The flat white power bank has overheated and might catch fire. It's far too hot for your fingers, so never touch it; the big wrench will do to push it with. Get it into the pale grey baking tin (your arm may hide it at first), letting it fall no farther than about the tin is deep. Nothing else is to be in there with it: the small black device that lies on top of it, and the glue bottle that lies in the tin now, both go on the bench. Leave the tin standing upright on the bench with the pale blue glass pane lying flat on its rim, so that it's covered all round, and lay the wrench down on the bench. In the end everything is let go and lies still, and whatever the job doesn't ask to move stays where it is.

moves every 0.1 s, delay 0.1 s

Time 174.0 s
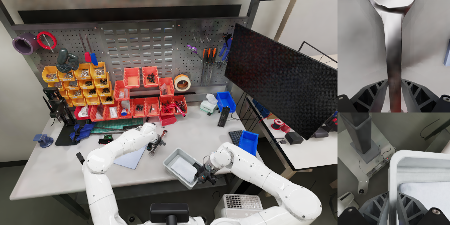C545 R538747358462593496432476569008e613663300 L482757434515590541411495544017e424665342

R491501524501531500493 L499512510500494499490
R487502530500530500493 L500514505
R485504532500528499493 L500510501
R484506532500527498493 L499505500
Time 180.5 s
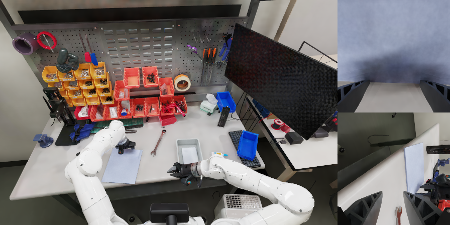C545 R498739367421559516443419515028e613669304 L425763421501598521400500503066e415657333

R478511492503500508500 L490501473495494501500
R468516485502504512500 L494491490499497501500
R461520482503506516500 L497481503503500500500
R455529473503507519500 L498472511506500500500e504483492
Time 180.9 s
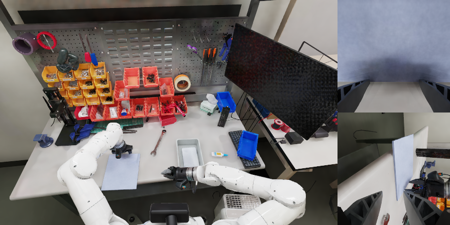C545 R488742366414545523455411507028e611674310 L422761414499599517400499497066e412652329

R452537469503507520500 L499470511506500500500e506482491
R451540464501506519500 L498459514508500501500
R452539465501506519500 L498450516510500501500
R459532470501504516500 L498447517510500501500
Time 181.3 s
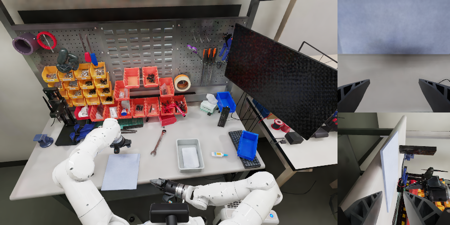C545 R470752360409517538483402502028e601691325 L421746419499596527400500497066e413646325

R466528474500503513500 L498452515509500500500
R477517485500503509500 L499466511507500500500
R484512488500501505500 L500477508505500500500
R492504495 L500490503
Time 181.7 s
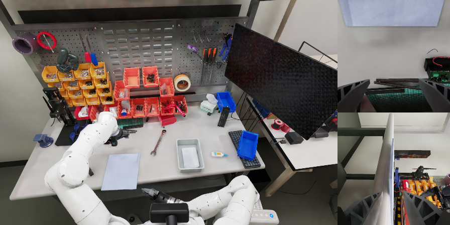C545 R459761352409502542499400501028e589712331 L421730424498593538400500496066e412640319

R496501498 L500496501e504496500
Le504497501
hold
hold
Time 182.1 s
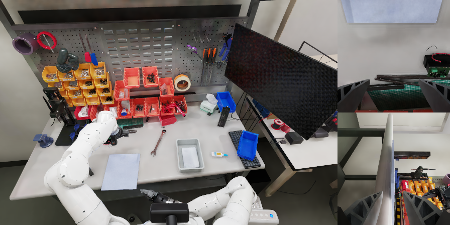C545 R458762351409500543500400500028e587714331 L421728425498592539400500496066e412639318

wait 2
R494500504500502500500
R489500508500503500500
R477500512499502501495
R470501516499502500495
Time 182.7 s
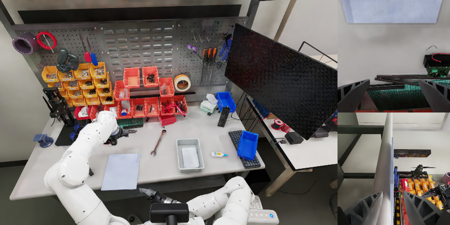C545 R455762354411500545500400500028e584716332 L421728425498592539400500496066e412639318

R472499513500501500493
R478498508500500501495
R489500504500500500477
R496501500500500500479
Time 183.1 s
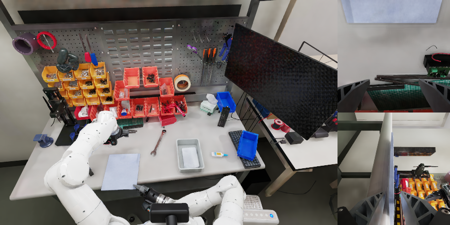C545 R446762359411500546500400500015e577719334 L421728425498592539400500496066e412639318

R500501499500500500491
R500500499500500500494
R500500500500500500494
R500500500500500500494
R500495499
R500490499
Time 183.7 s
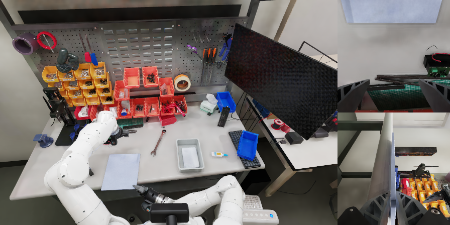C545 R445762359412500547500400500007e576719335 L421728425498592539400500496066e412639318

R500478500
R500469502
R500470502
R500477503
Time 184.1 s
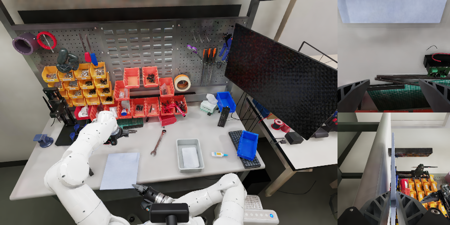C545 R445755358411501546499400501007e578716336 L421728425498592539400500496066e412639318

R501489503
R500493502
R500496502
R500496501
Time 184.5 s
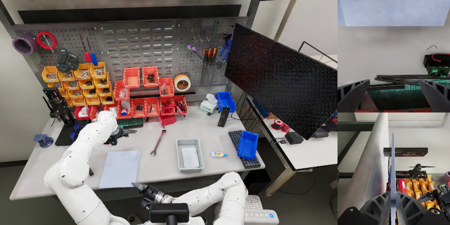C545 R445752358411501546499400501007e579714336 L421728425498592539400500496066e412639318

R500496501
R500496501
R500496502
R500497501
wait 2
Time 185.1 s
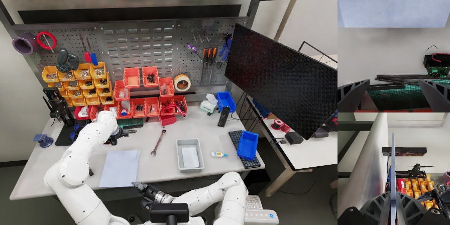C545 R445751359412500547500400501007e579713336 L421728425498592539400500496066e412639318

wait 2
R505496501
R510492501
R524483503
R535477504
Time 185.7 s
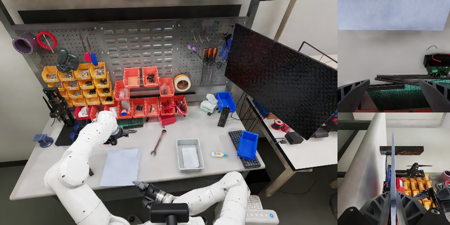C545 R448748359411500547500400500007e583710335 L421728425498592539400500496066e412639318

R549475509
R557478511
R566486516
R571492519
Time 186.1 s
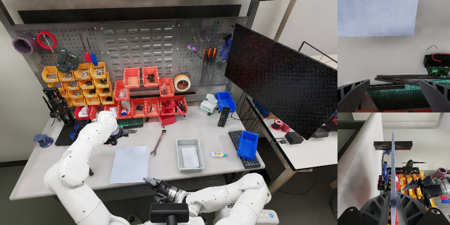C545 R466739360411500545501400501007e599698325 L421728425498592539400500496066e412639318

R575498521500502499494
R575500522
R576501524501503499494
R575501523501503499494
